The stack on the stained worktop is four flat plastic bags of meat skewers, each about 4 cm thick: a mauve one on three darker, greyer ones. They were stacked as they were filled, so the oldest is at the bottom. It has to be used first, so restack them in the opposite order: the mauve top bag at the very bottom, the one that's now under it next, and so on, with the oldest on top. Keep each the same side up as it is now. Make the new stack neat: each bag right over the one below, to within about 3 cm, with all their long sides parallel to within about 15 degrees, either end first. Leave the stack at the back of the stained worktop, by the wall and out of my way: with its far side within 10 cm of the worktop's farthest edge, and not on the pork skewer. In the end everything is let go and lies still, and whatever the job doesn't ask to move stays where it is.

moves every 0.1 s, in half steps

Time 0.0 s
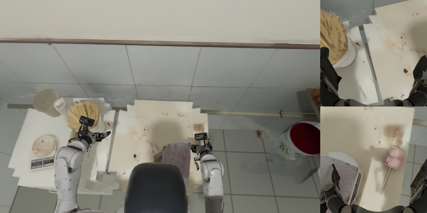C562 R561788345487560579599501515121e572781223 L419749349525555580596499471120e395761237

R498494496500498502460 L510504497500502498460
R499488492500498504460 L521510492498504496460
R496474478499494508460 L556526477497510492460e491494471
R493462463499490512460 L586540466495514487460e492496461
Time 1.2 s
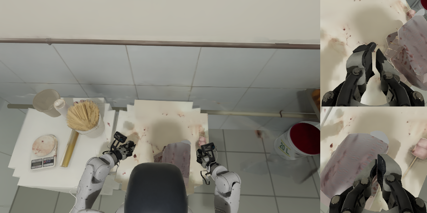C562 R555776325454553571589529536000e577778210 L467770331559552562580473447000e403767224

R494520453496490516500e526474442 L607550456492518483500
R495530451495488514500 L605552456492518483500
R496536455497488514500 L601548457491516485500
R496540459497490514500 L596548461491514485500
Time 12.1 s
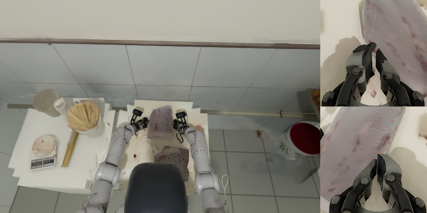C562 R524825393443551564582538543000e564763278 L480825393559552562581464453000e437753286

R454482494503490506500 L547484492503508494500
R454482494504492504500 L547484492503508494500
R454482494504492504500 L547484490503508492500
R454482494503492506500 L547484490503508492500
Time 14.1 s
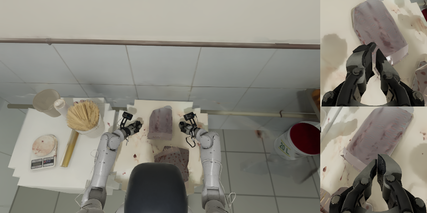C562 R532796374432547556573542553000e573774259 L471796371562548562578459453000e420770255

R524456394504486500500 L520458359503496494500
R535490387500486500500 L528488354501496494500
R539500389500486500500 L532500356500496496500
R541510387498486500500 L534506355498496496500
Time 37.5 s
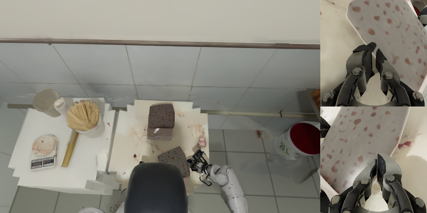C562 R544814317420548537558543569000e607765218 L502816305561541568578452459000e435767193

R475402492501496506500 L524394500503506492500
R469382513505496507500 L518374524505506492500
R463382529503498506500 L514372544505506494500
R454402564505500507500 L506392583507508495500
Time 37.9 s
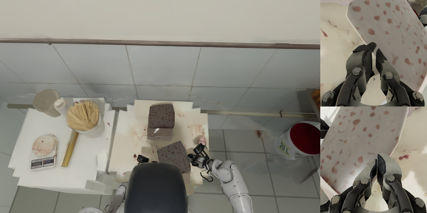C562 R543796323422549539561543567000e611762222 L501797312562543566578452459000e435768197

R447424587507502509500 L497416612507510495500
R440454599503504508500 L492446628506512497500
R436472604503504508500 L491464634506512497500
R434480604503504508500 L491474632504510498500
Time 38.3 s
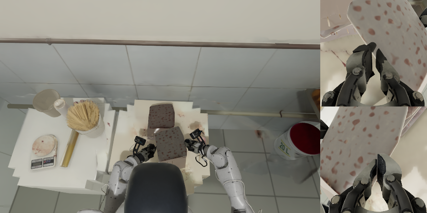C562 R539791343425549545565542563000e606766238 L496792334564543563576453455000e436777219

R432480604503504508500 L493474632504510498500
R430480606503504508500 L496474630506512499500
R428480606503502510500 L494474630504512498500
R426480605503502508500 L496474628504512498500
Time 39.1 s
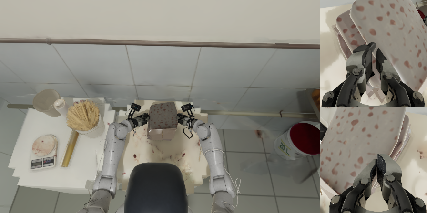C562 R527792390434548558575543551000e582762274 L483792388568546557574457448000e434764273

R438488538505494507500 L517490550502508496500
R447506511503492506500 L526508519502506496500
R448514497503492506500 L530514505504506496500
R451508491501490506500 L533510495502506496500
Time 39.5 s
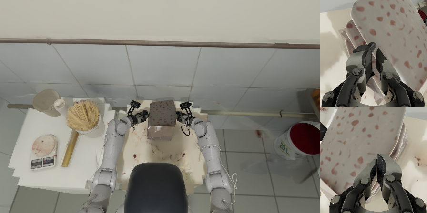C562 R526796394434548559576543550000e578760279 L482796393568547557574457448000e434759279

R451498489503490506500 L533498495502506496500
R453488491503490506500 L533488495504506496500
R453488489501490506500 L533488493504508496500
R453488487502490504500 L533486493502508496500
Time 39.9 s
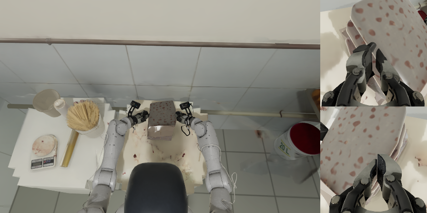C562 R526797395434547558575543550000e578759279 L482797393568547557574457448000e434759280

R453488487504492504500 L533486493502508496500
R453488487503492506500 L533486493502506496500
R455488488501490506500 L535486493503506494500
R455488488501490506500 L535486493503506494500
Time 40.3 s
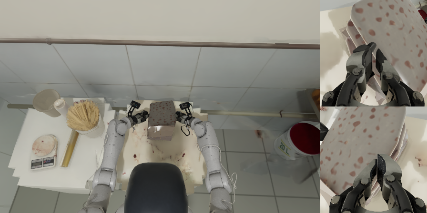C562 R526797395434547559575543550000e578760279 L482797393567547557574457448000e434759280

R455488488501490506500 L535484493505506494500
R455488490502492504500 L535484493504506496500
R455488490502492504500 L535484493502506496500
R455488488501490506500 L535484493502508496500
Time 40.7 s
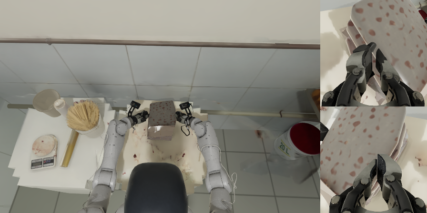C562 R526797395434547559575543550000e578759279 L482797393567547557574457448000e434759279

R455488488503490506500 L535484493503508494500
R455488490503492506500 L535484493503506494500
R455488488502492504500 L535484493505506494500
R455488488502490504500 L535484493505506494500
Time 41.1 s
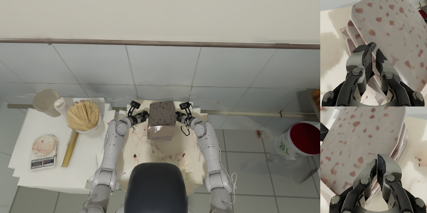C562 R526797395434547559575543550000e578760279 L482798393567547557574457448000e433759280

R467492489502490504500 L522488496503508494500
R481498492503490506500 L510494497502508496500
R517496490501492506500 L474492496502506496500
R553496489 L440490494
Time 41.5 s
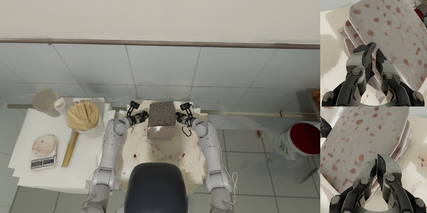C562 R527796393430545556572544554000e579760278 L479797392571544554570456444000e432759279

R561482472 L432482475
R547472450 L448474451
R518456419 L480458420
R508450400 L487448402
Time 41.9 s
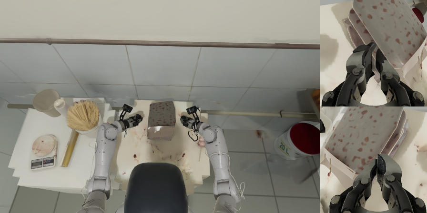C562 R534789381431545556572545553000e589765267 L472790380571545555571456445000e426766268

R500446392502498498540 L494444393502500500540
R500446392502498498540 L494446393502498500540
R501454410502500500540 L494454411502500500540
R501464426502500500540e518514441 L495464429502500500540
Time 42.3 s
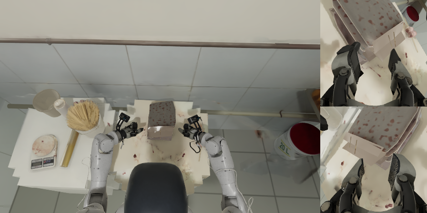C562 R534779361431545556572544554049e597769252 L471780361571544555571456445050e422773252

R502482458500500500540e503510466 L494480461502498502540
R501494486500500500540 L495494485500500502540
R502498500500500500540 L496498498500500500540
R500498502500500500535 L496498502500500500534
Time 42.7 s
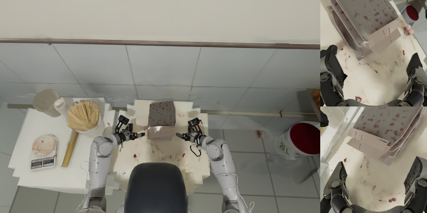C562 R534778358430545556572544554107e597770248 L471778357571545555571456445108e422773248

R500498502500500500520 L496498502500500500519
R500498502500500502507 L496498500500500500506
hold
hold
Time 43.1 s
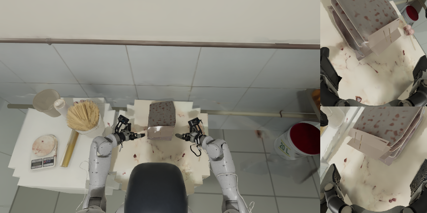C562 R534778358430545556572544554120e597770248 L471778358571545555571456445120e421773249

hold
hold
hold
hold
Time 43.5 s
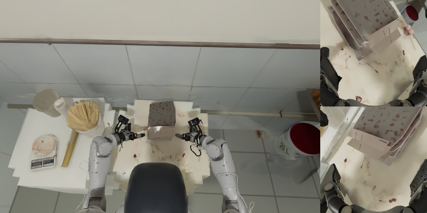C562 R534778358430545556572544554120e597770248 L470778357571545555571456445120e421773249

hold
hold
hold
hold
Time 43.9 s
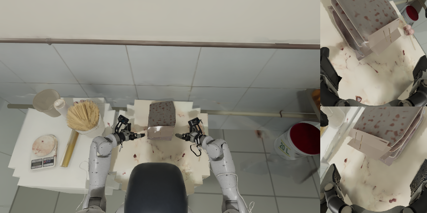C562 R534778358430545556572544554120e597770248 L470778357571545555571456445120e421773249

hold
hold
hold
hold
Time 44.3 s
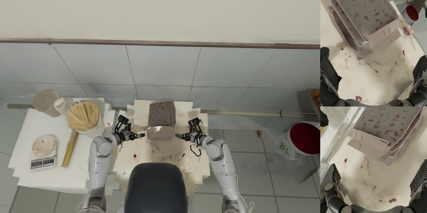C562 R534778358430545556572544554120e597770248 L470778357571545555571456445120e421773249

done
